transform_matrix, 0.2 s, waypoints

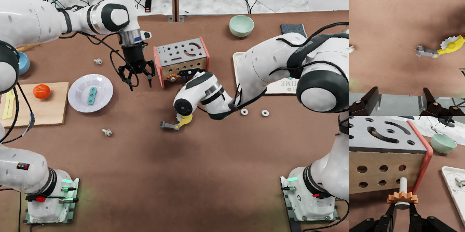R 473 -106 91, 75 -25 -61, -6 -95 32, 24. L 352 147 219, -61 -14 -78, 17 -98 4, 72. Camera -188 -2 1049, 44 2 -90, -1 -100 -2
right matrix: 0.653 -0.063 0.754 0.473 0.200 -0.946 -0.253 -0.106 0.730 0.317 -0.606 0.091; gripper: 0.024
left matrix: 0.774 0.173 -0.610 0.352 0.110 -0.984 -0.141 0.147 -0.624 0.042 -0.780 0.219; gripper: 0.072

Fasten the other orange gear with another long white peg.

right matrix: 0.682 -0.021 0.731 0.478 0.209 -0.952 -0.222 -0.099 0.701 0.304 -0.645 0.083; gripper: 0.000
left matrix: 0.773 0.174 -0.610 0.352 0.110 -0.984 -0.141 0.147 -0.625 0.042 -0.780 0.219
